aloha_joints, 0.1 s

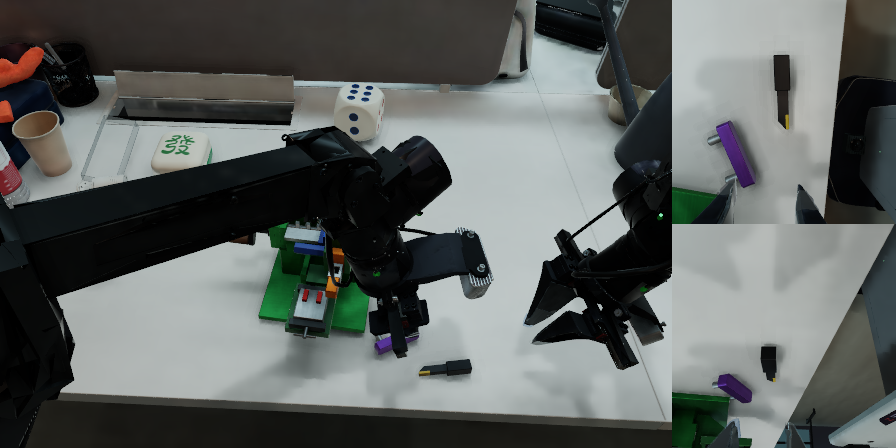R joints -4 100 76 -71 -29 75, 299 -245 98, -8 49 -87, -99 -15 1, 26. L joints -50 124 114 -61 11 33, 294 -97 110, 1 -37 -93, -100 -9 3, 32. Camera -32 -36 616, 68 5 -73, 7 -100 0
[-0.875, 2.167, 1.986, -1.067, 0.195, 0.577, 0.36, -0.078, 1.754, 1.318, -1.243, -0.512, 1.301, 0.29]

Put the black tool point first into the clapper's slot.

[-0.923, 2.227, 1.934, -0.940, 0.140, 0.488, 0.36, -0.078, 1.752, 1.330, -1.255, -0.518, 1.300, 0.29]
